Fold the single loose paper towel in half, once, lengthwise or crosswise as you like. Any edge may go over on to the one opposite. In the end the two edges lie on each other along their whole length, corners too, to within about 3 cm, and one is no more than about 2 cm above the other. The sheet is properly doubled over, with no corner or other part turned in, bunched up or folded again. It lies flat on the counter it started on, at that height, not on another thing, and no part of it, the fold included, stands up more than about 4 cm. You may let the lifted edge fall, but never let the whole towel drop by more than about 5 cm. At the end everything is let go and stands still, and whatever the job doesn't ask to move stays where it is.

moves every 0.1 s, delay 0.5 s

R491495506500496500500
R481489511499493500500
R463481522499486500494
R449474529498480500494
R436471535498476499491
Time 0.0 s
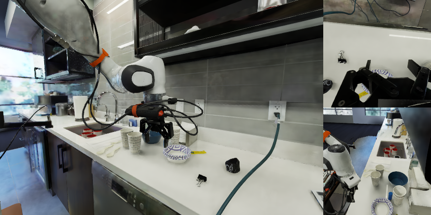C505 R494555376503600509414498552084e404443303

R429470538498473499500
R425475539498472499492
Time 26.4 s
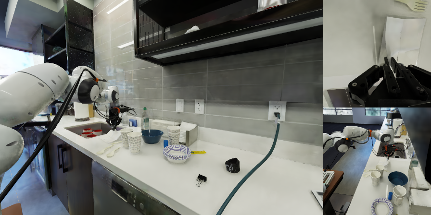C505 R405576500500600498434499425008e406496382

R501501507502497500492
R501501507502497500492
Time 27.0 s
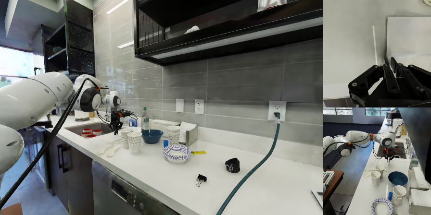C505 R406582502500600498434498425008e405503384

R500501504
R500501502
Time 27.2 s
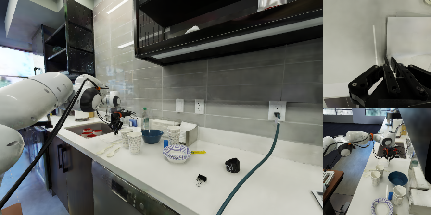C505 R406582502500600498434498425008e405503384

hold
hold
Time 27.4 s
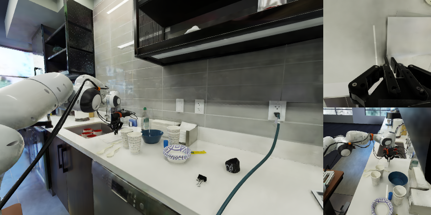C505 R406582502500600498435499424008e405503384

hold
hold
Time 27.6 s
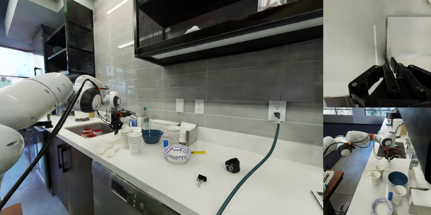C505 R406582503500600499436499423008e405503384

hold
R499499499499500500526
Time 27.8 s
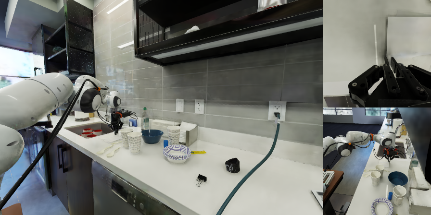C505 R406582503500600499436500423008e406503384

R499498499499500500526
R499490498501500500540
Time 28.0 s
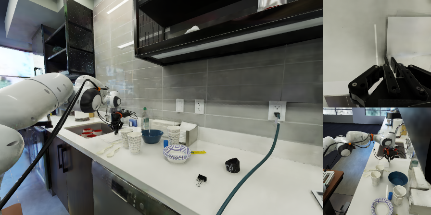C505 R406582503500600500436500423008e406503384

R499481498503500500531
R495462493505500500540
R492445486506500500540
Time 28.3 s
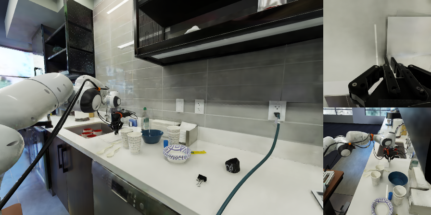C505 R406582503500600500436500423010e406503384

R488436474500501500539
R484434463494502501530
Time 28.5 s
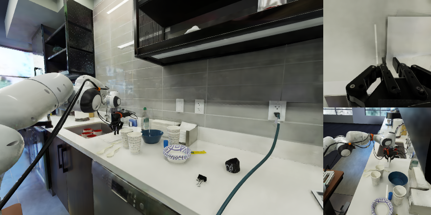C505 R406582503500600500436500423028e405503384

R482447460491502501522
R480460461491502502513
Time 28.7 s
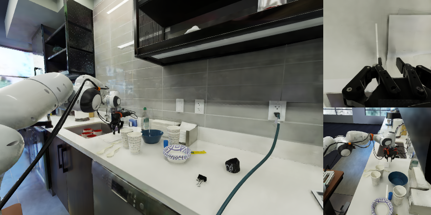C505 R406580505500600503437503423045e405501383

R483478470493502502500
R488490477495503502500
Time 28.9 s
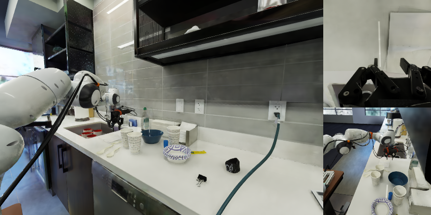C505 R405571506501600507438506422062e405495381

R492497481496503502500
R494498484496503502500
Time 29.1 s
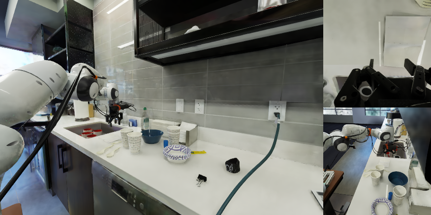C505 R403561502502600505438505422080e405489379

R495497485497503502500
R495496487497503502500
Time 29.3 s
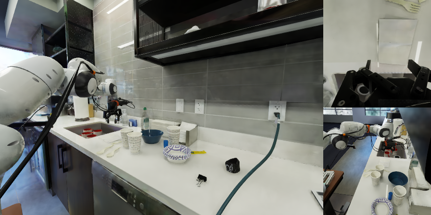C505 R401557499502600503438503422084e404486377

R496495488497502502500
R497495491
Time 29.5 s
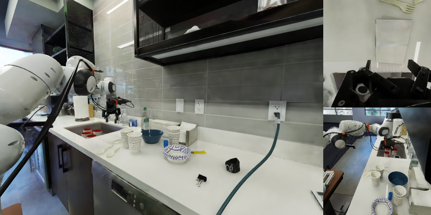C505 R401557498502600502438503422084e404485377

R499497494
R500500498
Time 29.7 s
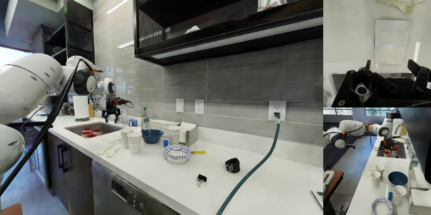C505 R400557497502600501438502422084e404485376

hold
R500502501
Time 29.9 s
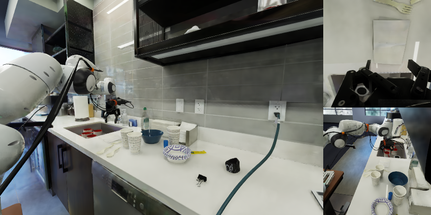C505 R399557496501600500437501423084e404484376

R499501502
R499501502
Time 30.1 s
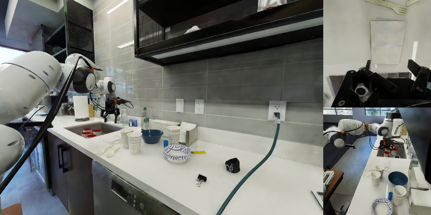C505 R399555495500600499436499423084e404483375

R500501502
R500501502
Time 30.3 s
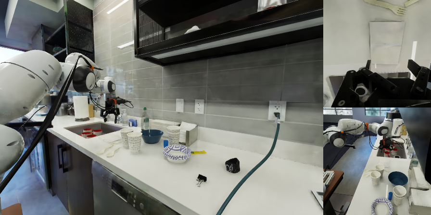C505 R399555494500600499436499423084e404482375

R500501502
R500501502
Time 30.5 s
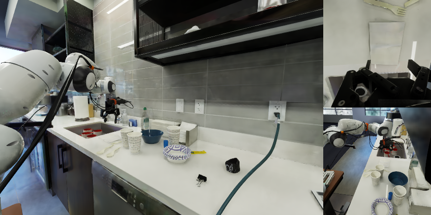C505 R399556494500600498436499423084e404482375

R500501502
R500501502
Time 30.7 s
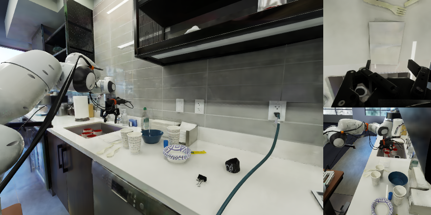C505 R399556494500600498436499423084e404482375

R500501502
R500501502
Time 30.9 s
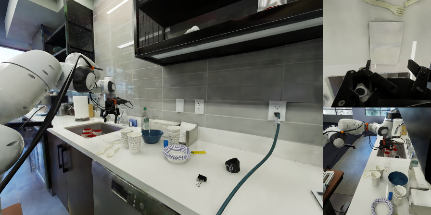C505 R399556494500600498436499423084e404482375

R500500502
R500500502
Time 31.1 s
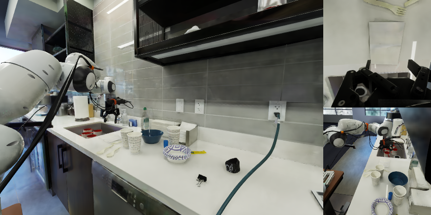C505 R399556494500600498436499423084e404482375

R500500502
R500500502
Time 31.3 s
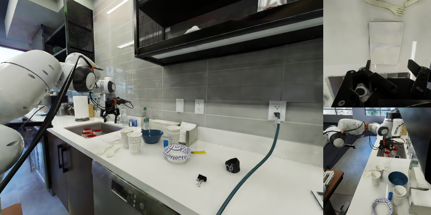C505 R399556494500600498436499423084e404482375

R500500502
R500500502
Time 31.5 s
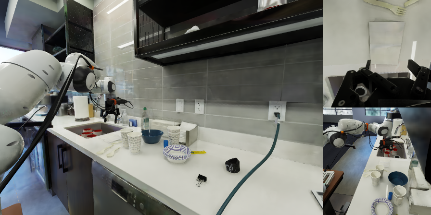C505 R399556494500600498436499423084e404482375

R500500502
done
